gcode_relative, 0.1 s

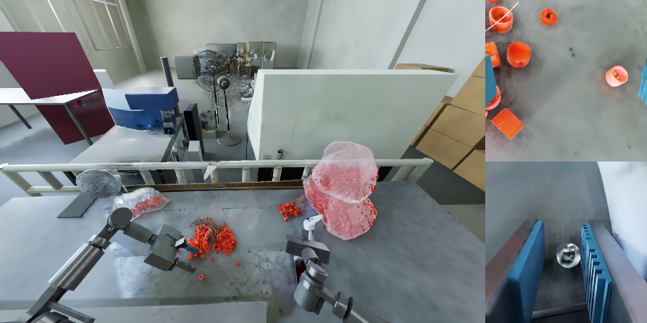R 432 -256 17, 68 -19 -71, -27 -96 0, 19. L 331 189 41, -11 -74 -66, -93 -17 34, 74. Base. Camera 55 -1 727, 80 0 -61, 1 -100 0

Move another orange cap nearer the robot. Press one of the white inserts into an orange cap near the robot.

T1 G91 G1 X-0.1 Y0.0 Z-0.4 A0.0 B0.0 C0.0 S18.7
T2 G91 G1 X0.0 Y0.0 Z-0.4
